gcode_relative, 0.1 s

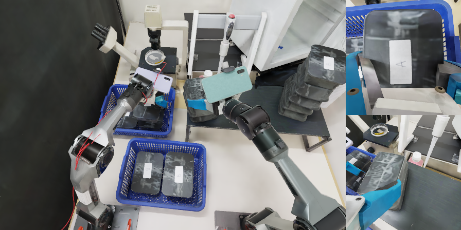R 392 -85 289, 75 29 -59, 38 -92 3, 109. L 470 148 133, 47 -1 -88, -8 -100 -3, 120. Camera -81 7 915, 53 3 -85, 6 -100 0

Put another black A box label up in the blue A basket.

T1 G91 G1 X1.3 Y-1.0 Z-0.5 A0.1 B0.0 C-0.4 S109.0
T2 G91 G1 X-0.6 Y-0.3 Z-0.5 A0.0 B0.0 C0.0 S101.2
